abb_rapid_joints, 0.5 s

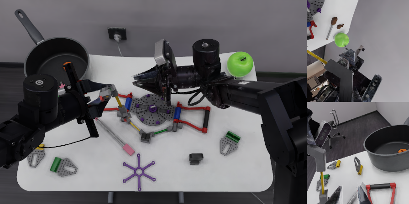R joints 21 122 67 30 -67 -5, 389 14 174, 0 99 -16, 94 -5 -33, 17. L joints -25 76 38 12 19 -129, 340 82 217, 60 -66 -45, 77 32 56, 12. Camera 19 -13 841, 42 -2 -91, 0 -100 2
T_ROB_R: MoveAbsJ [21.4,121.7,67.4,30.1,-66.9,-5.1], vmax, fine, tool0;
T_ROB_R: g_MoveTo 16.5;
T_ROB_L: MoveAbsJ [-25.4,76.1,38.4,11.5,18.9,-128.7], vmax, fine, tool0;
T_ROB_L: g_MoveTo 12.0;

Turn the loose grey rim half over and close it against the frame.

T_ROB_R: g_MoveTo 17.1;
T_ROB_L: MoveAbsJ [-16.6,84.0,35.9,36.8,35.2,-137.6], vmax, fine, tool0;
T_ROB_L: g_MoveTo 0.0;
